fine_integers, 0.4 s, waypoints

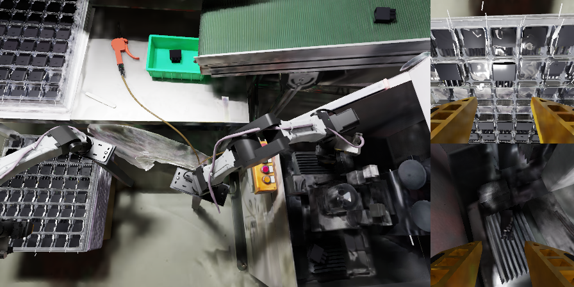R 260 -637 114, 6 -59 -80, -100 -5 -3, 48. L -371 412 -219, 4 -1 -100, -29 96 -2, 62. Camera -161 -247 956, 34 2 -94, 32 -94 10
25981,-63656,11429,19082,-18384,6615,4801,-37072,41248,-21934,-4570,30726,-172,6218

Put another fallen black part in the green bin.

25326,-65322,6113,19533,-18455,5717,4722,-37082,41249,-21936,-4590,30742,-156,6306
